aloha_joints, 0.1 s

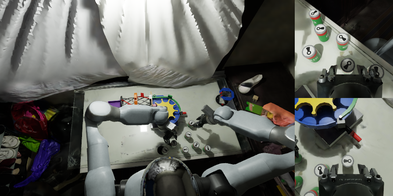R joints -108 -29 39 115 82 -28 -11, 393 -305 91, 23 25 -94, 72 -69 -1, 53. L joints -19 -78 85 -92 -41 17 48, 275 -147 53, -35 -35 -87, -70 71 0, 54. Camera 14 46 1230, 46 -3 -89, -8 -100 0
[-0.339, -1.358, 1.485, -1.602, -0.714, 0.293, 0.840, 0.54, -1.893, -0.498, 0.675, 1.999, 1.439, -0.494, -0.197, 0.52]

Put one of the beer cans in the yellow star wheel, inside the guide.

[-0.337, -1.358, 1.486, -1.605, -0.713, 0.295, 0.837, 0.14, -1.893, -0.498, 0.675, 1.999, 1.439, -0.494, -0.197, 0.52]
